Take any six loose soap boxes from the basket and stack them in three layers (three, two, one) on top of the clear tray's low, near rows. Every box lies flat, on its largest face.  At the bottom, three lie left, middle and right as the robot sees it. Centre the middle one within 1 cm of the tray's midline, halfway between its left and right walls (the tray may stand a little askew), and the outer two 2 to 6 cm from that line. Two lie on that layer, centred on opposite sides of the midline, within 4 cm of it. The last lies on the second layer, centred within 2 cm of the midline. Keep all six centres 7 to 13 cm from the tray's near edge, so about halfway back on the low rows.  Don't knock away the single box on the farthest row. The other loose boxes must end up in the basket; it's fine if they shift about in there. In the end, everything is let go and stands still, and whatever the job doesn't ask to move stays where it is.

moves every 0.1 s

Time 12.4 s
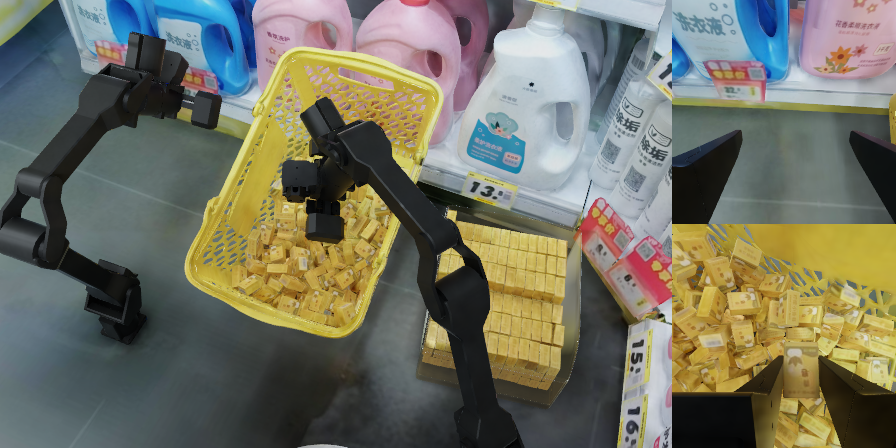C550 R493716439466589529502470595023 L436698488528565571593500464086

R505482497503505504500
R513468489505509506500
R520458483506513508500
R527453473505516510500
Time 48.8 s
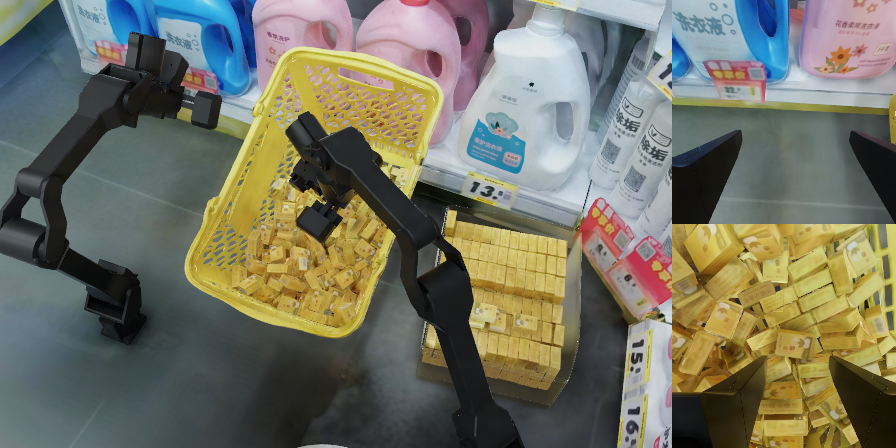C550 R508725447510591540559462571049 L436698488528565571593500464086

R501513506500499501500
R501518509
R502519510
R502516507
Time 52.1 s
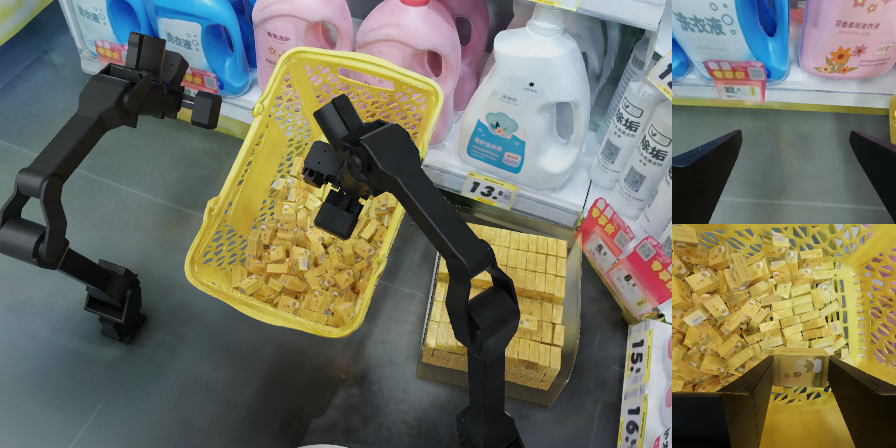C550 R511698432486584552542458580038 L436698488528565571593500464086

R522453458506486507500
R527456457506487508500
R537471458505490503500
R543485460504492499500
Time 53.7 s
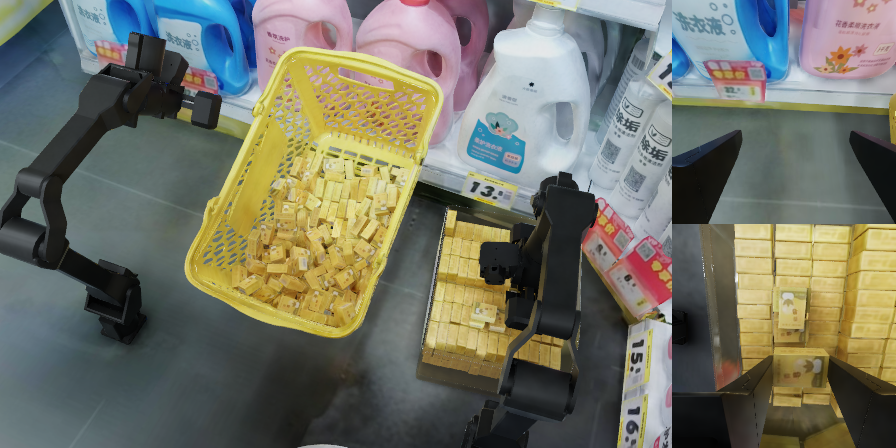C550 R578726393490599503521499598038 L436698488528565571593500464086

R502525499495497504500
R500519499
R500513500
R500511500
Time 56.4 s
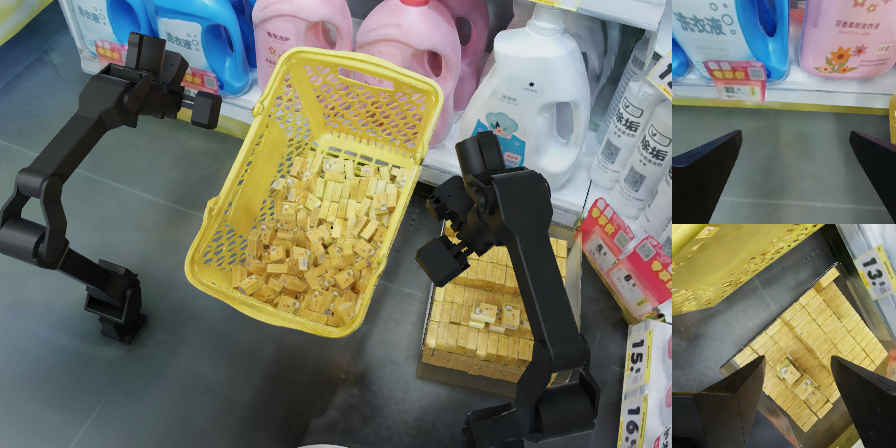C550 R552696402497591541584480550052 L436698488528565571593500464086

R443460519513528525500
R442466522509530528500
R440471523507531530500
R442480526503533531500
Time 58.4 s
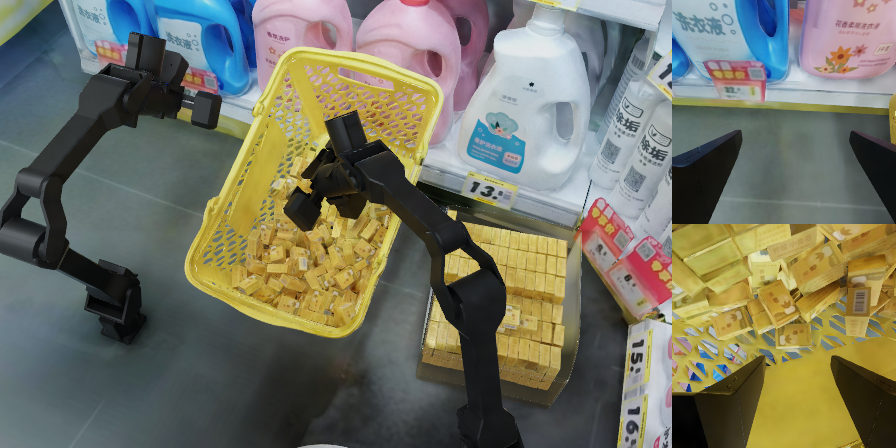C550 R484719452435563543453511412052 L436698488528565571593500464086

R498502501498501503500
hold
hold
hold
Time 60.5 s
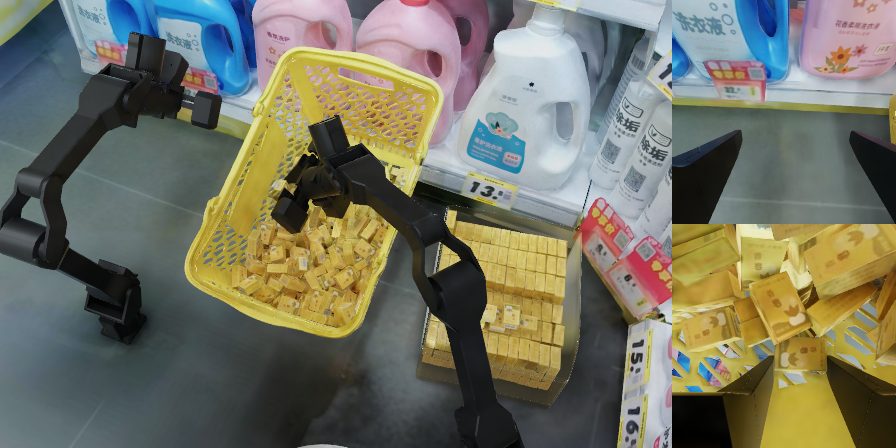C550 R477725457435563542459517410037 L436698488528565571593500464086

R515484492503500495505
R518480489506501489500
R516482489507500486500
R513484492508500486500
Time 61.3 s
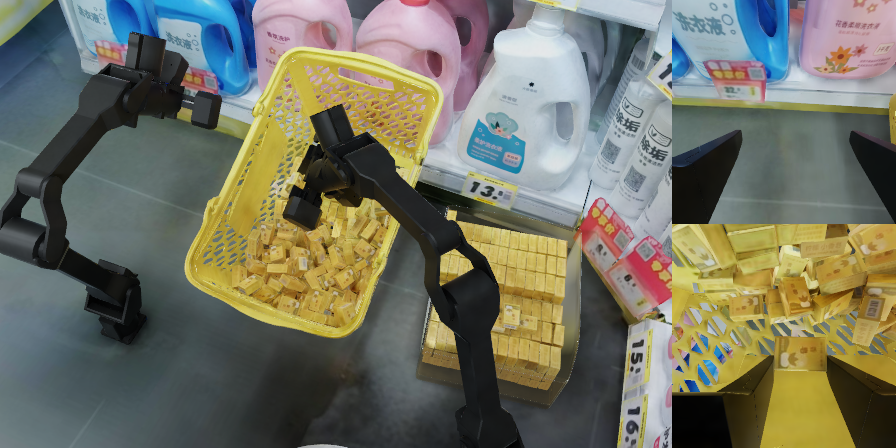C550 R484716453447569549465535413037 L436698488528565571593500464086

hold
hold
R504494495503499494500
R508487491506498488500
R515471480513495477500
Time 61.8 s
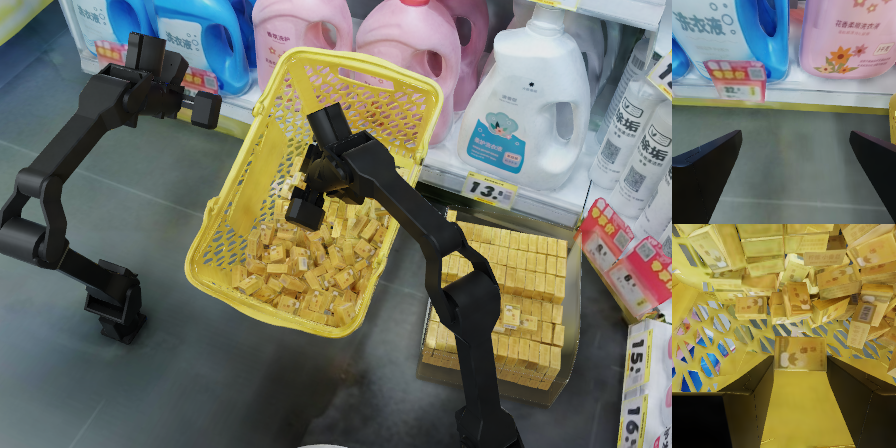C550 R486713450454572551472543414037 L436698488528565571593500464086

R519459471517491469500
R526452462518487467500
R530452458516485469500
R537456455513484474500
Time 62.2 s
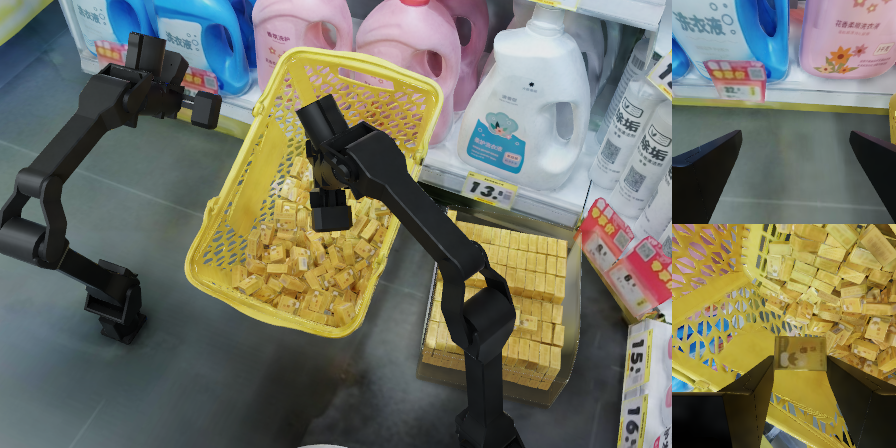C550 R497694435474574561513566426037 L436698488528565571593500464086

R542461454511482478500
R548469455511481481500
R551474455511480481500
R556487458511480479500
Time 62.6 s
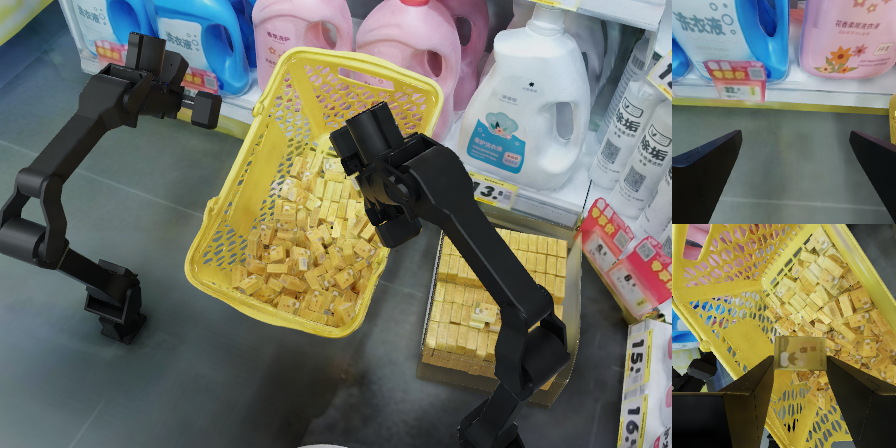C550 R516681417476571566549568445037 L436698488528565571593500464086

R560496460510480477500
R562514466507483476500
R560526471504487476500
R557538476500491476500
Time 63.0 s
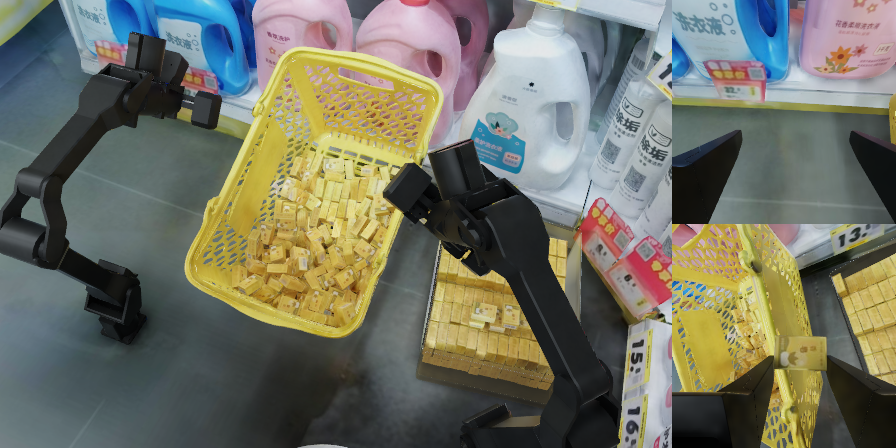C550 R541686404483573566579550464037 L436698488528565571593500464086

R556543479497493477500
R553548482494495479500
R551550483493495480500
R545554485491494482500
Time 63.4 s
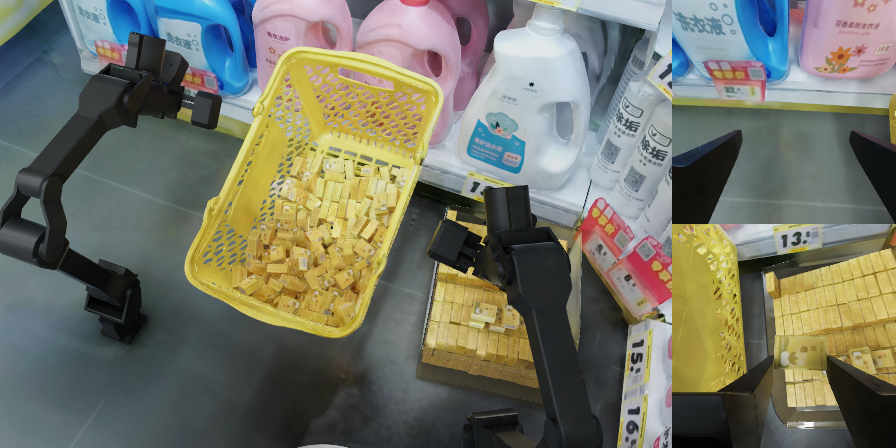C550 R563705397500581559592523468037 L436698488528565571593500464086

R542556487489494484500
R528549491490492489500
R518541494492491493500
R508529497496493497500
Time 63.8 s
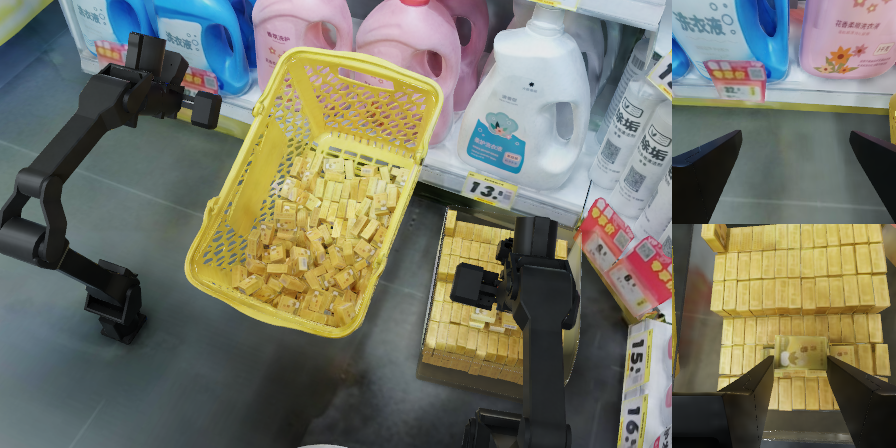C550 R574724393506587549597507477037 L436698488528565571593500464086

R503521498498495499500
R500514500
R500512500
R500506500
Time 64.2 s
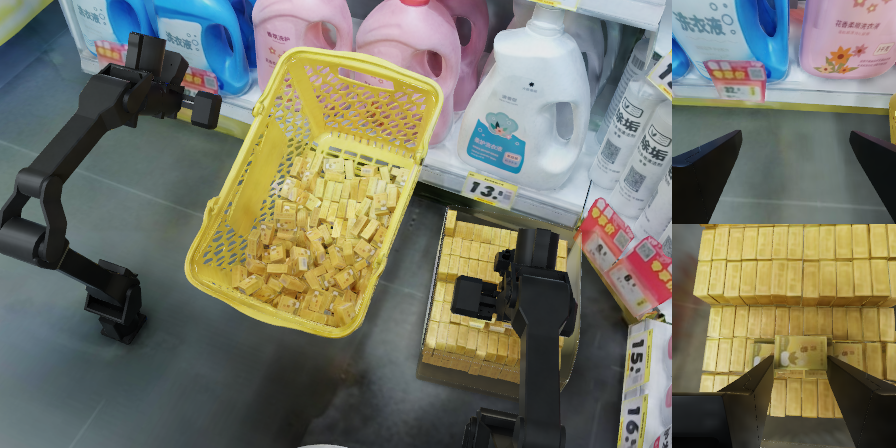C550 R574730392505588548598506479037 L436698488528565571593500464086

R500502500
hold
hold
R499502499
R499504498
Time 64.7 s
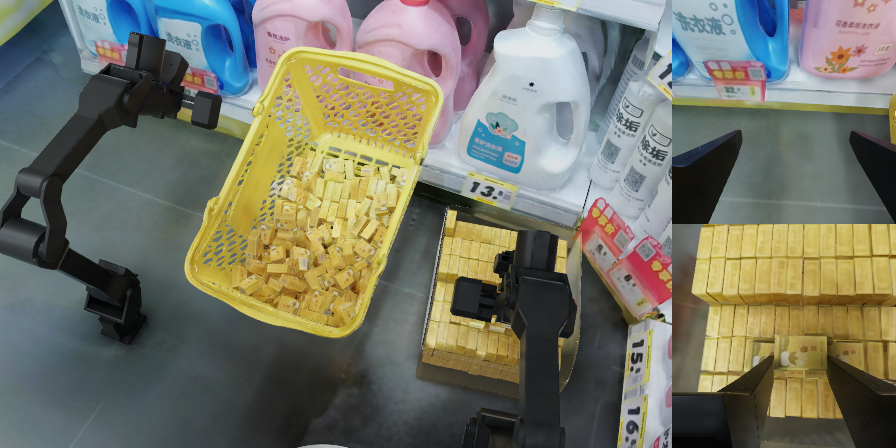C550 R574730392505588548598506480037 L436698488528565571593500464086

R499503498500500500514
R500501499500500500513
R500499500500500500508
hold
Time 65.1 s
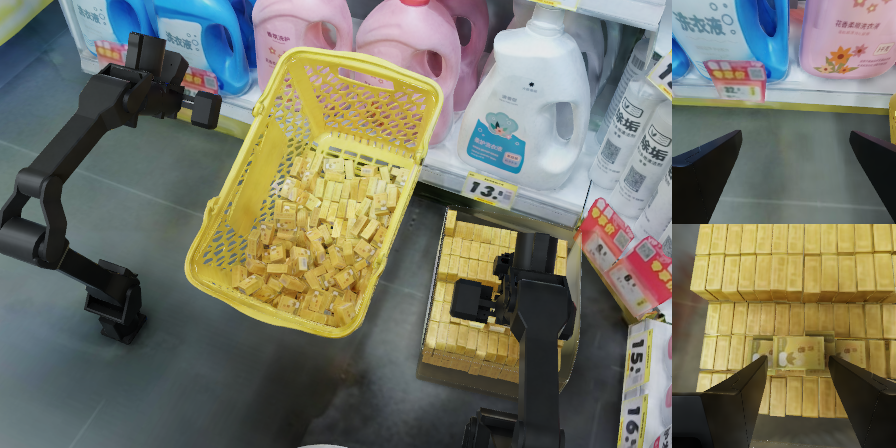C550 R574731392504587548598506480048 L436698488528565571593500464086

R500493500
R500487500
R500476498498500499500
R499469496496500499500
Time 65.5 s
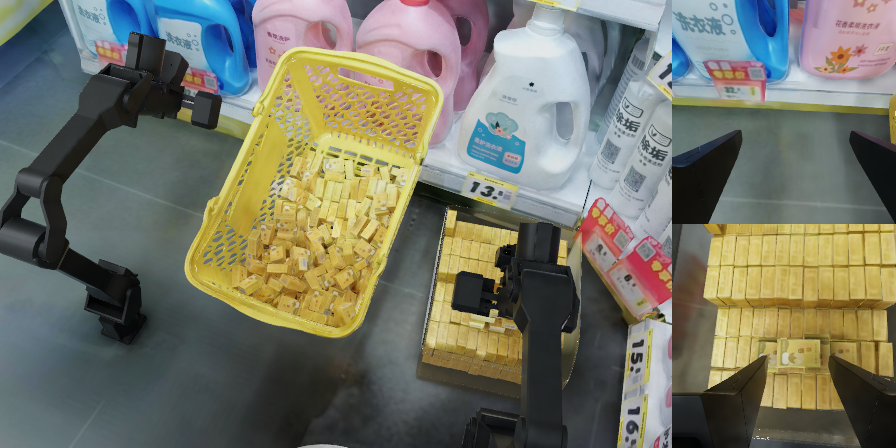C550 R574724392505588547598506480048 L436698488528565571593500464086

R496463484494499498500
R494463472491499498500
R495471474493499498500
R496480481495499499500
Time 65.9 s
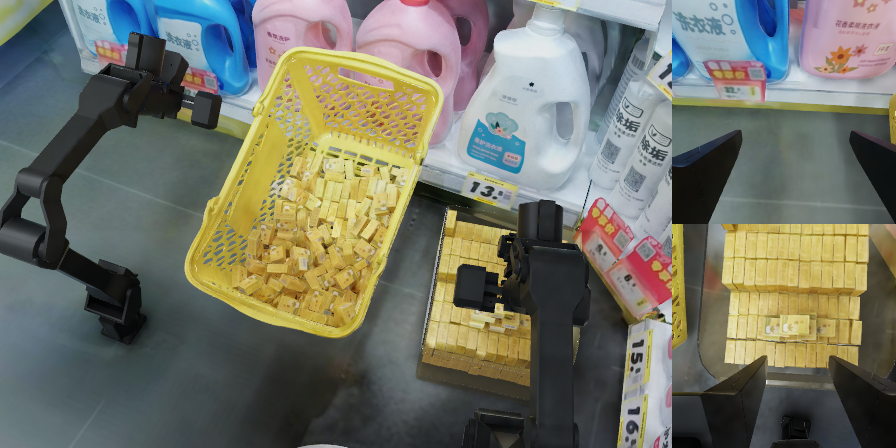C550 R572711383506592539598501481048 L436698488528565571593500464086

R498491491
R499497497
hold
hold
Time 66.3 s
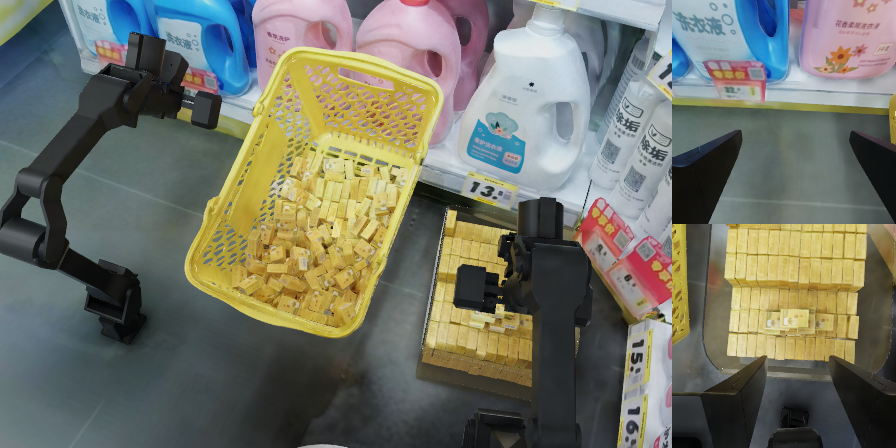C550 R572709381506593537598501482048 L436698488528565571593500464086

hold
hold
hold
hold
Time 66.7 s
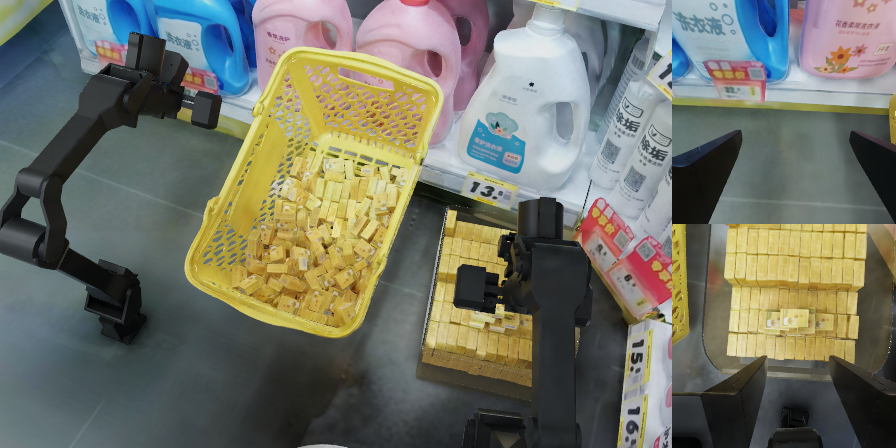C550 R572709381506593537598501481048 L436698488528565571593500464086

hold
hold
hold
hold
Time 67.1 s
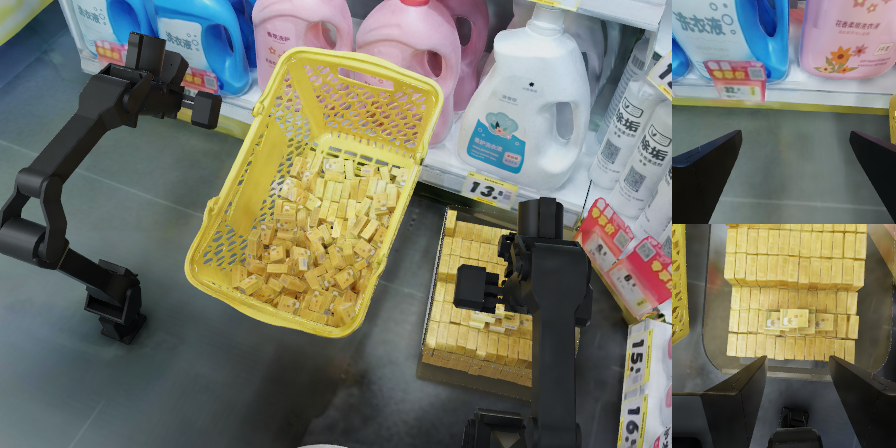C550 R572709381506593537598501481048 L436698488528565571593500464086

hold
hold
hold
hold
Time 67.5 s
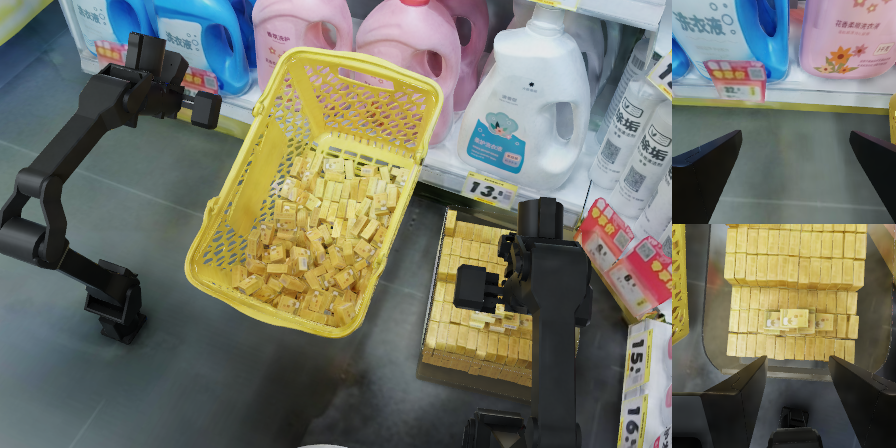C550 R572709381506593537598501481048 L436698488528565571593500464086

done
